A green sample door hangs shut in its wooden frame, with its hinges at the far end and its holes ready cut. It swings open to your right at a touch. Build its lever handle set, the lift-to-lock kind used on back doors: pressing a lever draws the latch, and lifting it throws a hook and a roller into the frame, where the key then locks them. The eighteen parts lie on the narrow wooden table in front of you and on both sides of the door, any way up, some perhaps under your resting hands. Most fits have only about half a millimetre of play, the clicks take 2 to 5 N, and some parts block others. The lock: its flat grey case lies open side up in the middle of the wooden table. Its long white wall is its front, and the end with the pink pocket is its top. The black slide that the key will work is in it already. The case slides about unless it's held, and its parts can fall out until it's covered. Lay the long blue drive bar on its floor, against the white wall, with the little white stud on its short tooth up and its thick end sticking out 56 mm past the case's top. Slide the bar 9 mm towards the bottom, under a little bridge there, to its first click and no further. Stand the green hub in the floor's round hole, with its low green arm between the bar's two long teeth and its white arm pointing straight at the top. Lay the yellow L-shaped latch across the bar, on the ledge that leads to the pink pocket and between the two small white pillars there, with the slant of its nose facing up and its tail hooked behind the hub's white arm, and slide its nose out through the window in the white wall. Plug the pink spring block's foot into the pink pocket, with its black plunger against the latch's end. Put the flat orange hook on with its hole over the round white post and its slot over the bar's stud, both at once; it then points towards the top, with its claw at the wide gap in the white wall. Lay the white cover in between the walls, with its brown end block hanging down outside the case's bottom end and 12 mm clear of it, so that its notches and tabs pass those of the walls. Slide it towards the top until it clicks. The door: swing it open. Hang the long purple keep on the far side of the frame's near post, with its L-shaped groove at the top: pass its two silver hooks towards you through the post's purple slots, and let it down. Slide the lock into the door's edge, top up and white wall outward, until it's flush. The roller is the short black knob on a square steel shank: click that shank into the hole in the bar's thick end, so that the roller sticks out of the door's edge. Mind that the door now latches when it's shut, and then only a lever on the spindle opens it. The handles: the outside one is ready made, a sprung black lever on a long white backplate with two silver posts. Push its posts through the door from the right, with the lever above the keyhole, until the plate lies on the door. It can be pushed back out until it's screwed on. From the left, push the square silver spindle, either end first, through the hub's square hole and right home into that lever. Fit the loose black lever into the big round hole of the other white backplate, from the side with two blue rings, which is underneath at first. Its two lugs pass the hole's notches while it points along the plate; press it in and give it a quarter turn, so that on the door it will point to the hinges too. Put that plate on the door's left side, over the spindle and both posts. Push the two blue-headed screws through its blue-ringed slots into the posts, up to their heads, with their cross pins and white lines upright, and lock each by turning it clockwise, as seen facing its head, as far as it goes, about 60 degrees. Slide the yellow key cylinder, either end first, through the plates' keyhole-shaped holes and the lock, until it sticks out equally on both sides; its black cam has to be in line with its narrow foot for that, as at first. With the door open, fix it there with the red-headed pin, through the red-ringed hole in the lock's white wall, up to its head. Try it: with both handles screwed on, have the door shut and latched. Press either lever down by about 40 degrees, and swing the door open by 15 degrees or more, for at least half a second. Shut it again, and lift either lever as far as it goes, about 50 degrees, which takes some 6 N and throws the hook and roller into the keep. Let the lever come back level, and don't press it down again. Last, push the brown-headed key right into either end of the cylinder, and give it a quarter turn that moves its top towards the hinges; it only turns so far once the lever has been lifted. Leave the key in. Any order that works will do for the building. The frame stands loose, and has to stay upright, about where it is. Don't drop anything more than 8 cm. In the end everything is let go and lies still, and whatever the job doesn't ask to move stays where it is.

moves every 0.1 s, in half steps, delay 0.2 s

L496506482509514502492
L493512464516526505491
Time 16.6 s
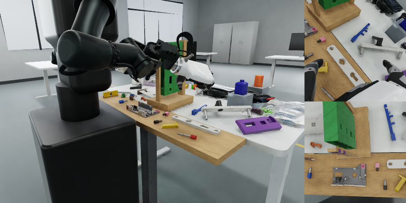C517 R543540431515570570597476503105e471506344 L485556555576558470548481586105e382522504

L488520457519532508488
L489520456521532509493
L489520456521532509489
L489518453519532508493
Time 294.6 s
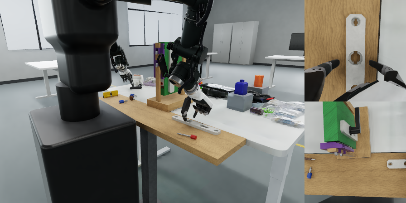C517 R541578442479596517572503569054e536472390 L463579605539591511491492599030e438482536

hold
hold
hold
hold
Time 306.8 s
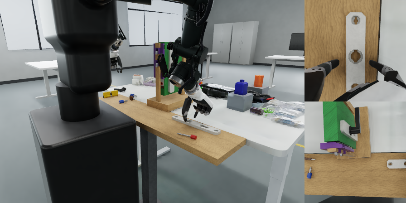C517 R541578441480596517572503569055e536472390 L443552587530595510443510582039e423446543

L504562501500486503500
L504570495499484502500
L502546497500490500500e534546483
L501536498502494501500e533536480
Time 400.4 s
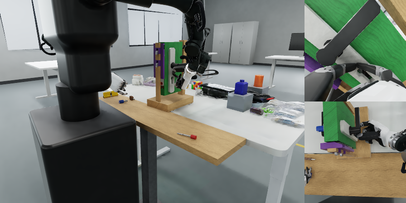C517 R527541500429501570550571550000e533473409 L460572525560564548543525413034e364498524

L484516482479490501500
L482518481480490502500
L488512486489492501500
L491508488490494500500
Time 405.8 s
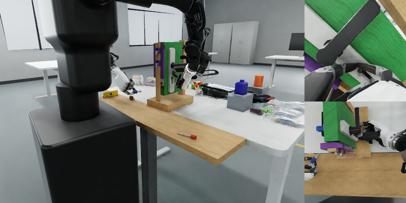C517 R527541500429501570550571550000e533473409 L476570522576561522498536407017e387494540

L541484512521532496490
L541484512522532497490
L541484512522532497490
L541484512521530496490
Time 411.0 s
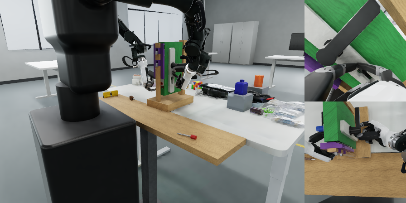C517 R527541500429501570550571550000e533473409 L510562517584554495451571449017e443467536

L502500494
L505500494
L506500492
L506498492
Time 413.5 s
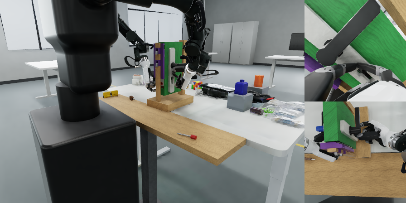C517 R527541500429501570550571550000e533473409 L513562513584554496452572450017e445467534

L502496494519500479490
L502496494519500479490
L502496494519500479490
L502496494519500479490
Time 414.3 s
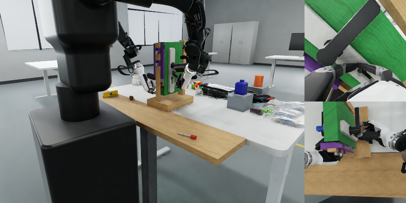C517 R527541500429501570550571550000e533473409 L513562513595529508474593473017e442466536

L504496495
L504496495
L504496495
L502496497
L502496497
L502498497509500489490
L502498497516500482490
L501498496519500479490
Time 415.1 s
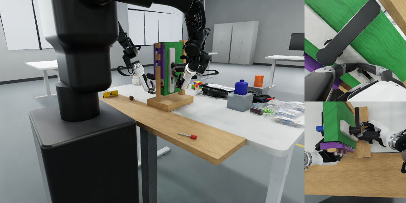C517 R527541500429500570550571550000e533473409 L513562513596527508476594474017e442467536

L502498497520500478490
L502498497516500482490
L502498497513502487490
L502498497511502489490
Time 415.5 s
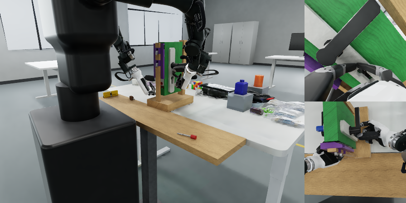C517 R527541500429500570550571550000e533472409 L513562513599512511490599487017e443471535

L502498497510500490490
L502498497505500494490
L502498497
L502498497
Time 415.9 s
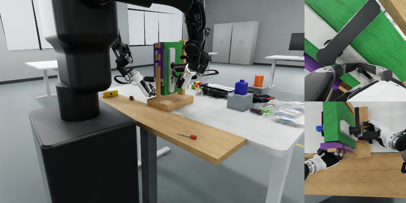C517 R527541500429500570550571550000e533472409 L513562513599504512496600494017e444473534

L502498497
L502498497
L502498497
L502498497
L502498497
L501500498
L500500500500500500490
L500500500500500500522
L500500500500500500522
L500500500500500500517
L496504502502500501505
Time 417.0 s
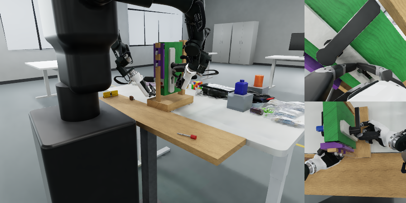C517 R527541500429500570550571550000e533472409 L513562513599503512497600494022e444474534

L495504503
L496504505
L498504503
L498502503490500513500
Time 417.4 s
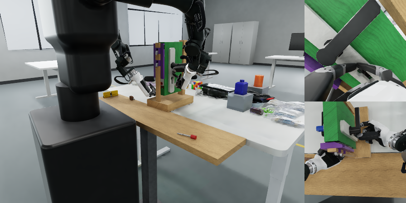C517 R527541500429501570550571550000e533472409 L514561513599503512498600494027e444473534

L498502503479500524500
L505492507473500525500
L505492507473502525500
L505492507475500526500
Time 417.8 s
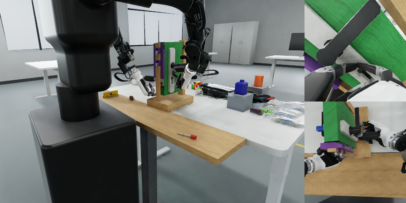C517 R527541500429501570550571550000e533472409 L512563512598516510485598484027e443470535

L505492507475500526500
L506494505473500525500
L507494508473498525500
L508496503473498525500
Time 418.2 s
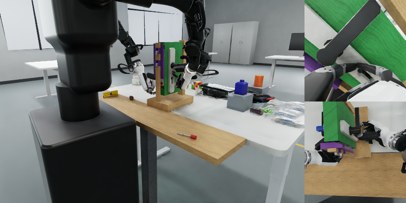C517 R527541500429500570550571550000e533472409 L512562512593537504466588465027e442466536

L508496503473500525500
L506498505486500514500
L503502505
hold
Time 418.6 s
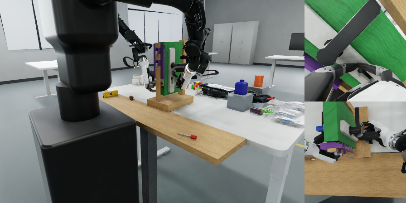C517 R527541500429500570550571550000e533472409 L513562513585553496452573450027e444466534

hold
hold
L498502499500498500470
L498502499500498500470
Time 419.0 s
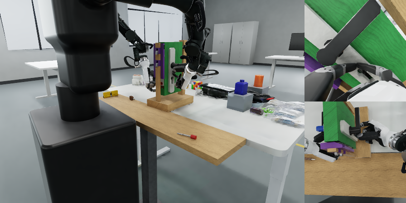C517 R527541500429500570550571550000e533472409 L513562513584553496452572450027e445466534

L500500500498500499488
L500500500497500500488
L500500500500500500488
hold
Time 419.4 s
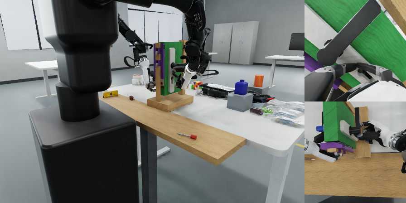C517 R527541500429500570550571550000e533472409 L513562513584553496452572450018e445467534

hold
hold
hold
L501498498509500489490
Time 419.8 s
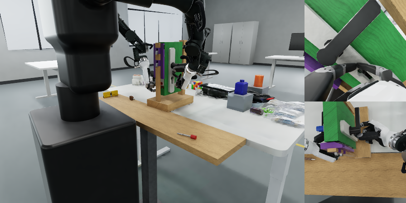C517 R527541500429500570550571550000e533472409 L513562513585553496452572450017e445466534

L502498497520500478490
L501498496524498476490
L501498496524500476490
L501498498518500481490
L500498497512500484490
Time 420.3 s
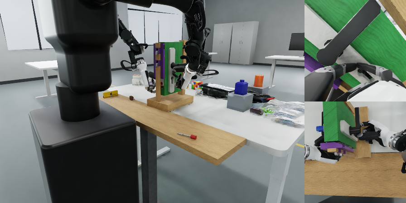C517 R527541500429500570550571550000e533472409 L513562513591541503463584461017e443465536

L501498498513500487490
L501498498511500489490
L502498497509500489490
L501498498510500487490
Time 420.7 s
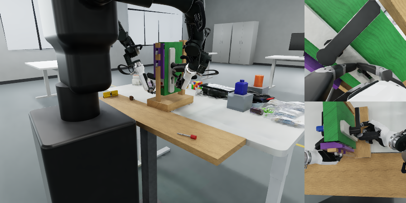C517 R527541500429500570550571550000e533472409 L513562513595531507472591470017e442466536

L501498498511500489490
L501500498511500489490
L503500500511500489490
L501500498511500489490
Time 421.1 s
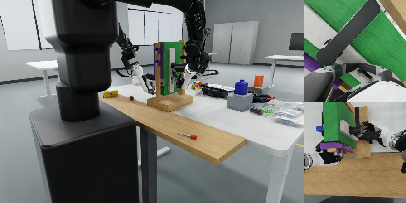C517 R527541500429500570550571550000e533472409 L513562513597523509480595477017e442467536

L501498498506500492490
hold
hold
hold
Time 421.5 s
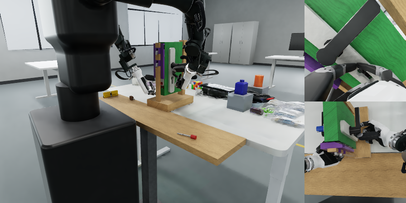C517 R527541500429501570550571550000e533473409 L513562513598517510485597483018e443469535

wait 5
L500500500
L500500500500500500514
L500500500500500500510
L500500500500500500508
hold
hold
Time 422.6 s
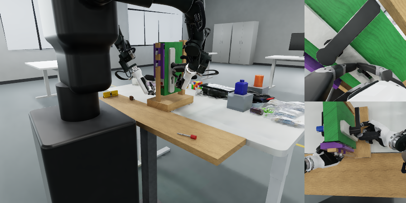C517 R527541500429501570550571550000e533473409 L513562513598516510485597483018e443469535

hold
L498500499500500500514
L496500499500500500514
L496500502500500500509
L495502503
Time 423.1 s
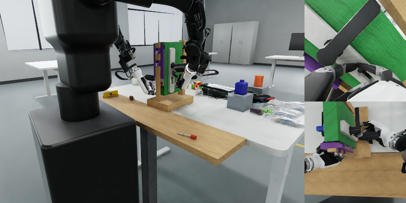C517 R527541500429501570550571550000e533473409 L513562512598516510486597482024e443469536

L496504502
L496504502
L496504502
L496504502
L496504502
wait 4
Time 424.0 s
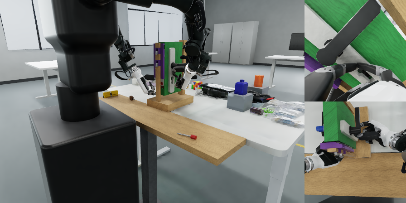C517 R527541500429501570550571550000e533473409 L512562513598516510486597483027e442469536

L488500499
L477498497500498503500
L456488504502504507500
L441476510505510509500
L440466524510516516500
L446462529513520523500
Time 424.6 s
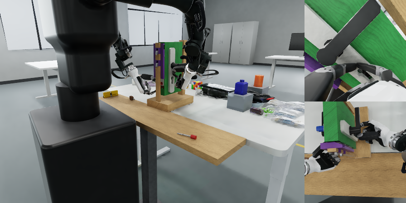C517 R527541500429501570550571550000e533473409 L506561513598519508482597484027e440465537

L473468525510514513500
L470472525510514513500
L452474528511520521500
L470476525510514513500
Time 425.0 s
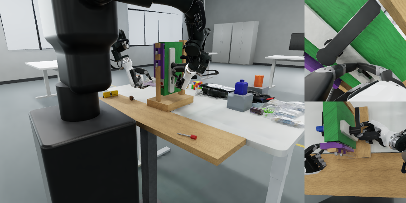C517 R527541500429501570550571550000e533473409 L496555518595532499468595493027e436453539

L472480526510514513500
L452484528513520523500
L446482539516522525500
L447484538514524524500
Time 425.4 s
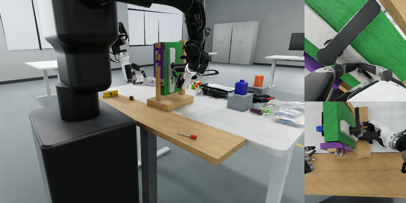C517 R527541500429501570550571550000e533473409 L487552522589545490455589504027e433444539

L446490539514524524500
L447492542517522524500
L446494539517522524500
L447496538516524525500
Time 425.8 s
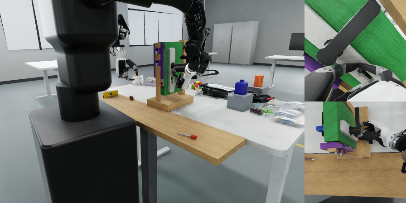C517 R527541500429501570550571550000e533473409 L474550530576562481442578522028e432437536

L447502538516524525500
L446506539516524525500
L445514538515524527500e539500473
L445520538516522525500e545510472
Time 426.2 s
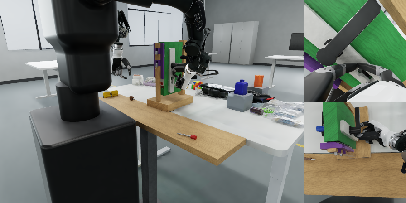C517 R527541500429501570550571550000e533473409 L463551537560577477434563540028e434434532

L469514524509514515500
L470522519507514513500
L459532526511518519500
L463528522509514517500
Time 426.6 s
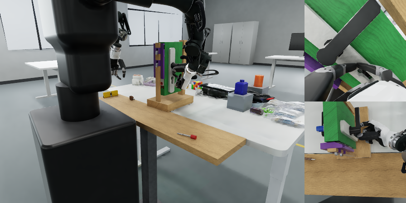C517 R527541500429501570550571550000e533473409 L453554543545586477432550554028e441435529

L468536518508514516500
L464546523509516517500
L461550520509516517500e535556492
L477532513505508509500e523536490
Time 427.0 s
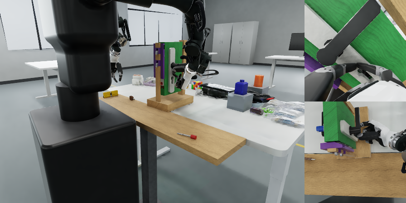C517 R527541500429501570550571550000e533473409 L446561548531593479433537564028e445441528

L483526509502506507500
L483528512504508508500
L483528509504510508500
L487524507503508505500
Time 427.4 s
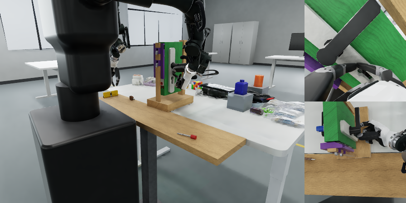C517 R527541500429501570550571550000e533473409 L441567551522596481435529570028e450449527

L489518507503506505500
L491514505503504505500
L493512505
L493512505500504503500
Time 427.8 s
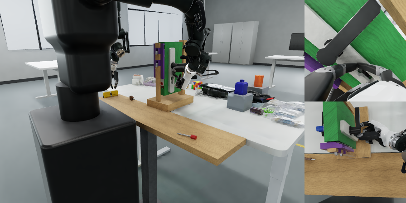C517 R527541500429501570550571550000e533473409 L438572553517597482437525573028e451454527

L493512505502504504500
L493512502502504504500
L494510501
L499504502
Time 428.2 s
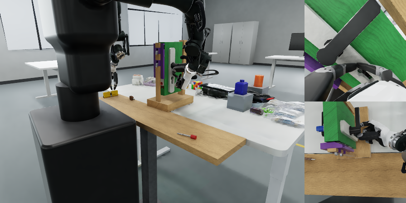C517 R527541500429501570550571550000e533473409 L436574554515597483438522575028e452457526

hold
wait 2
L503506500
L503512500
L501514498
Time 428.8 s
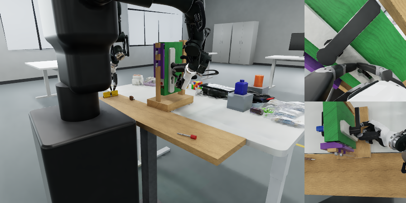C517 R527541500429501570550571550000e533473409 L436575554514598483438522575028e452458526

L501514498
L501516498
L502514497
L502514497
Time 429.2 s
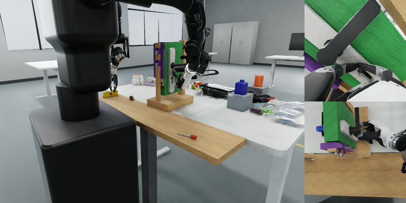C517 R527541500429501570550571550000e533473409 L436577554514598483438522576028e452461526

L502514497
L500510497
L500504497
hold
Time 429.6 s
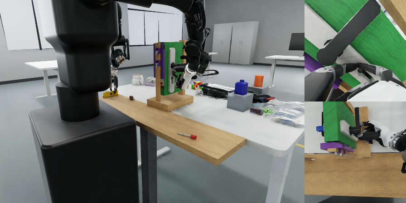C517 R527541500429501570550571550000e533473409 L436580554514598483438522576028e452463526

hold
L501500498500500500470
L501500498500500500470
L500500500500500500491
